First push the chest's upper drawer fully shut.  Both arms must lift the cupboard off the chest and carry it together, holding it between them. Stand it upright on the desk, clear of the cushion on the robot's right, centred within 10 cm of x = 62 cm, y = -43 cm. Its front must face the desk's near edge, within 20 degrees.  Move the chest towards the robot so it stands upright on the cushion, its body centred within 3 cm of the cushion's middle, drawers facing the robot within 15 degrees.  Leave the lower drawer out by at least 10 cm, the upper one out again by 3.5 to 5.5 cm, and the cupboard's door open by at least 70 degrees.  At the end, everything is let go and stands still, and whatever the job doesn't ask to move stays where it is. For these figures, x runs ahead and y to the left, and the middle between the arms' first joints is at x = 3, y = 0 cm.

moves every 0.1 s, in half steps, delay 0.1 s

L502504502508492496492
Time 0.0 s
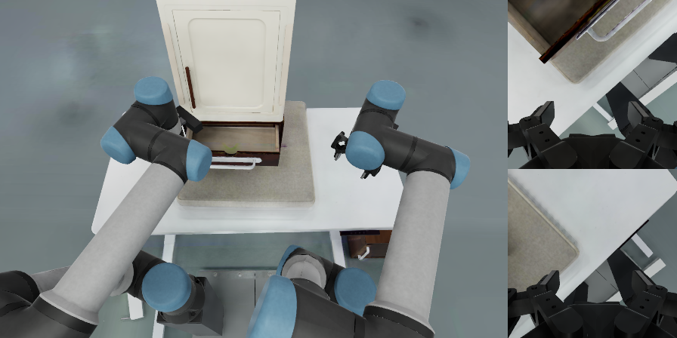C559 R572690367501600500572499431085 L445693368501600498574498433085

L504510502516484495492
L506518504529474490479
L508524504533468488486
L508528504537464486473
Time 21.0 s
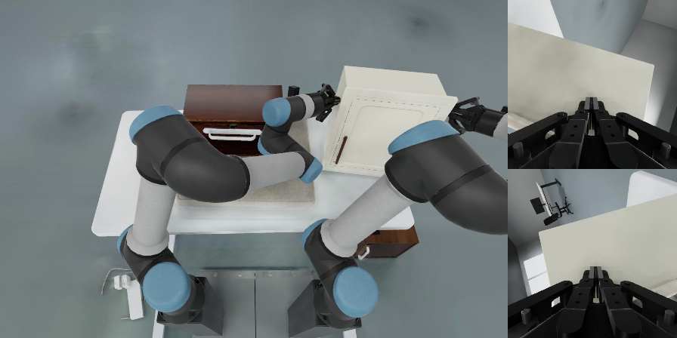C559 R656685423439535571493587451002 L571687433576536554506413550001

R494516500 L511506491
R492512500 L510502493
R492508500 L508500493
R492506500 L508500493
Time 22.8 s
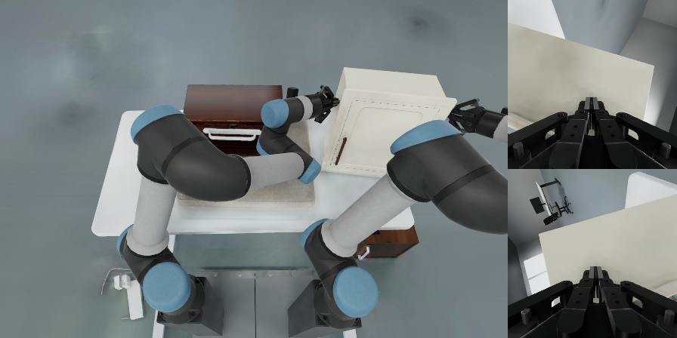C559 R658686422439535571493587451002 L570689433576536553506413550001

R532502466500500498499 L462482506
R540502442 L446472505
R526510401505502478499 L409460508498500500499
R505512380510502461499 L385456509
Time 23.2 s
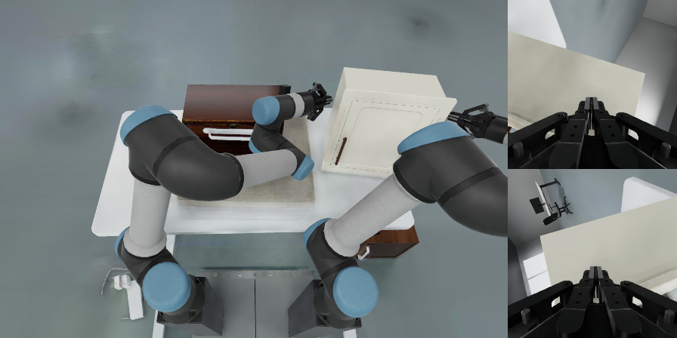C559 R663687416440536571494587451002 L562686434577536553506414550001

R478516370517500445499 L361460507494496502499
R465512378520498443499 L358470503492494504499
R444512406520494443499 L354478501490492503499
R432508430520490443499 L354480501490492503499
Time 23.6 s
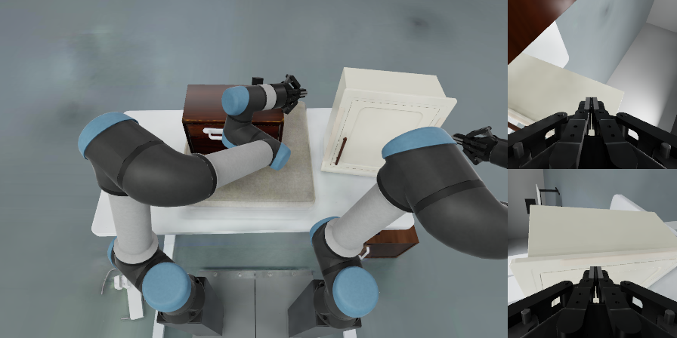C559 R659689394452546575523589460002 L538681436575540553506416554001

R416506463517484445499 L354480501490492503499
R409504478519480445499 L354480501490492503499
R400502496517478445499 L354480501490492503499
R398502502517476445499 L354480499490492503499
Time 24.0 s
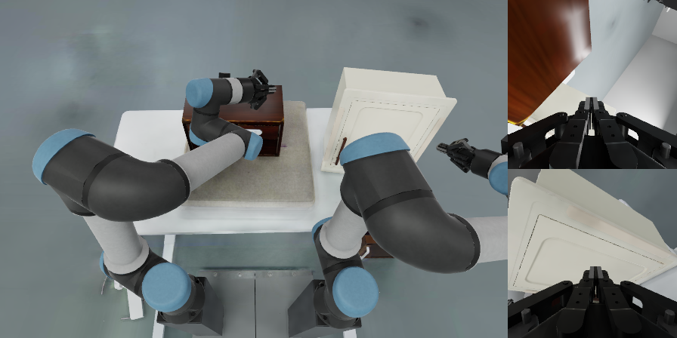C559 R645690387462551577556579475002 L512678436571545554505420560001

R395502508517476447499 L354480499490492505499
R395504508517476447499 L354480499492492504499
R393502507517476447499 L354480501492492504499
R391502507517476447499 L354476503492492504499
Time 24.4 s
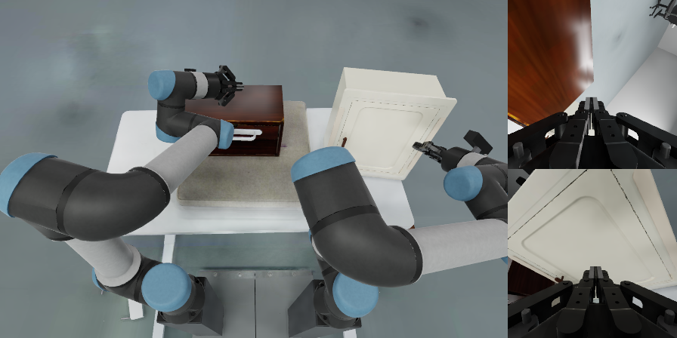C559 R626690389468555578582557493002 L485676436567551554504425566001

R389502509515472447499 L354474503490492503499
R389502511513470447499 L356472503492492504499
R387502511507468448499 L356472503492492504499
R385502513505468450499 L356470503492492504499
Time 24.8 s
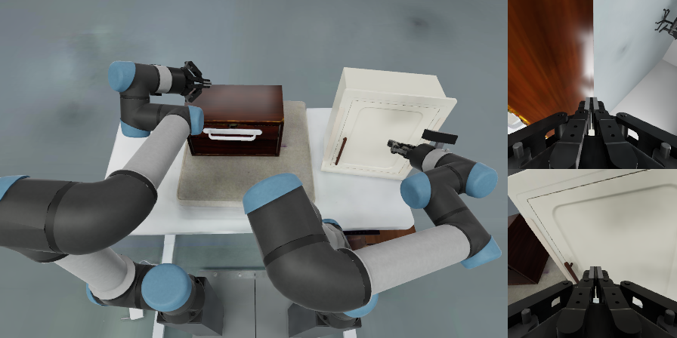C559 R606689391473557578595527513002 L459674437563556553503430571001

R383504513501466450499 L356476503492492504499
R383504515501464450499 L357486505492492504499
R383504515499464450499 L383526507494492504499
R383502515501464450499 L407562510496494504499
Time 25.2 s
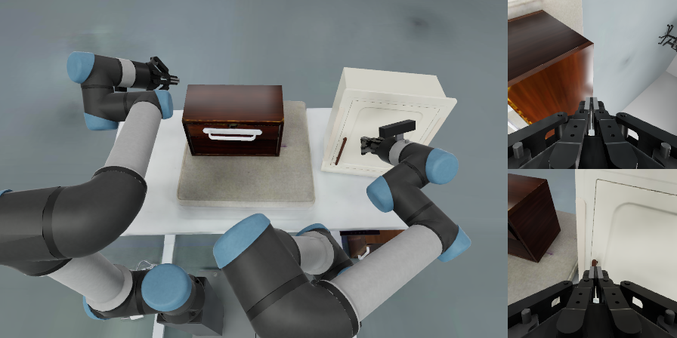C559 R585689393476564573594496534002 L433672437559561553500435576001

R383502513499464450499 L455594509
R385502513499464452499 L481606509
R385504515499464452499 L507612508
R387502519499464452499 L509612509
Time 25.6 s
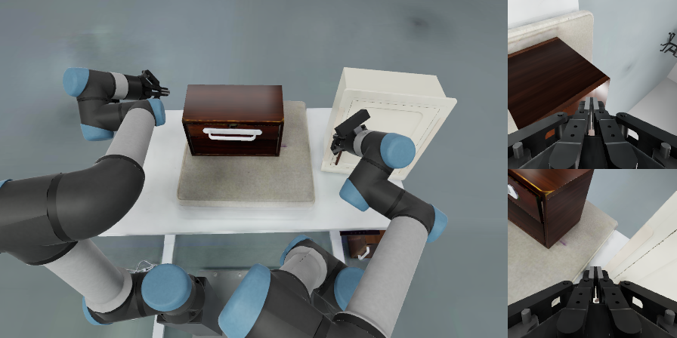C559 R564689396481571568578469554002 L425689438557563553500435576001

R394502530495462454499 L512594507
R401500540491460455499 L508578504
R418502561484458461499 L506542504
R429504574478456465499 L504520502
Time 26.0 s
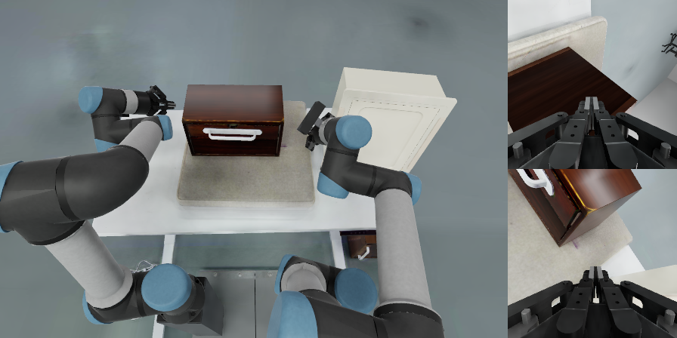C559 R545690402487578561551453572002 L426704440557562553500435576001

R452508593470456474499
R466508600463456480499
R481510611459460483499
R483512613459460483499
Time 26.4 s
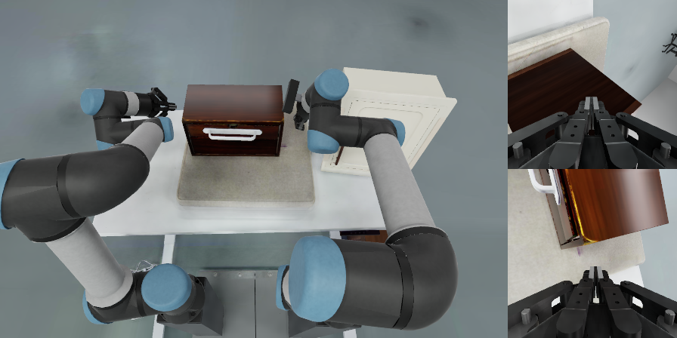C559 R535691421486592536517466593002 L426706440557563553500435576001

R488538603467468488499
R490562590475476490499
R496572558488488495499
R498564538494496498499
